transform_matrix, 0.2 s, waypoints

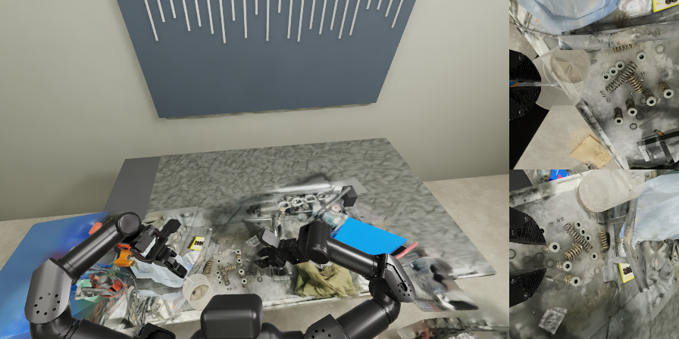R 352 -88 224, 26 57 -78, 91 -42 0, 28. L 295 223 262, -16 -36 -92, -39 -83 39, 4. Camera -83 -59 1214, 70 -3 -71, -6 -100 -2
right matrix: 0.331 0.906 0.262 0.352 0.707 -0.423 0.567 -0.088 0.624 -0.002 -0.781 0.224; gripper: 0.028
left matrix: 0.908 -0.388 -0.161 0.295 -0.420 -0.835 -0.356 0.223 0.004 0.391 -0.921 0.262; gripper: 0.004

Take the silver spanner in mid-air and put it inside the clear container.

right matrix: 0.330 0.907 0.261 0.352 0.708 -0.421 0.567 -0.088 0.624 -0.002 -0.781 0.224
left matrix: 0.908 -0.400 -0.123 0.283 -0.419 -0.869 -0.264 0.206 -0.001 0.291 -0.957 0.232; gripper: 0.000
